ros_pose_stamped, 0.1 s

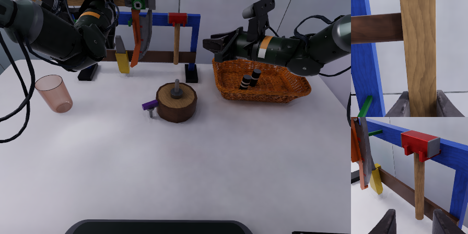R 463 -122 192, 64 74 -23, 75 -66 -3, 29. L 504 142 265, 100 1 1, -1 2 100, 20. Camera -19 -18 439, 65 -3 -76, 0 -100 3
right_pose: {position: {x: 0.4632, y: -0.1218, z: 0.1920}, orientation: {x: -0.715, y: -0.317, z: -0.562, w: 0.267}}
right_gripper: {position: 0.0292}
left_pose: {position: {x: 0.5042, y: 0.1422, z: 0.2650}, orientation: {x: 0.490, y: 0.504, z: 0.503, w: 0.503}}
left_gripper: {position: 0.0201}

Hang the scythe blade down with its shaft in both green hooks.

right_pose: {position: {x: 0.4631, y: -0.1217, z: 0.1921}, orientation: {x: -0.716, y: -0.317, z: -0.562, w: 0.267}}
right_gripper: {position: 0.0301}
left_pose: {position: {x: 0.5356, y: 0.1412, z: 0.2586}, orientation: {x: 0.497, y: 0.503, z: 0.501, w: 0.499}}
left_gripper: {position: 0.0000}
